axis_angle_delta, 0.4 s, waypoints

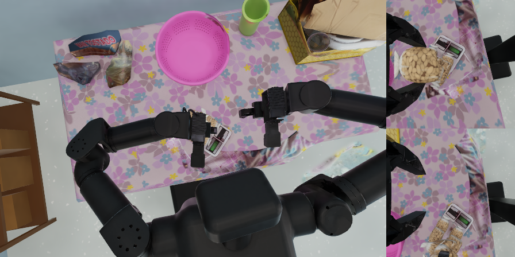R 282 -208 239, 1 0 -100, 13 99 0, 88. L 262 15 194, 3 -5 -100, 24 97 -4, 85. Camera 216 56 1175, 6 -1 -100, -18 -98 0

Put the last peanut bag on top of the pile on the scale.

right position: 0.0 0.0 0.0; gripper: 8.8
left position: 0.3 0.3 -0.1; rotation: 0.68 -0.67 -0.29 0.9; gripper: 9.9
